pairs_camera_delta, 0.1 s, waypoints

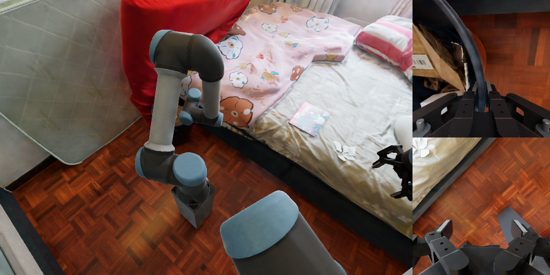R 539 129 591, -1 56 83, 11 82 -56, 85. L -112 -100 1293, -17 45 88, 76 62 -17, 9. Camera 1275, 1 -56 -83

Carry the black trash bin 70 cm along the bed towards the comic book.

R: position x=+0 y=+0 z=+0 | L: position x=-2 y=-2 z=-3 rotation rx=+0.3 ry=+0.0 rz=-0.5 grip=-9
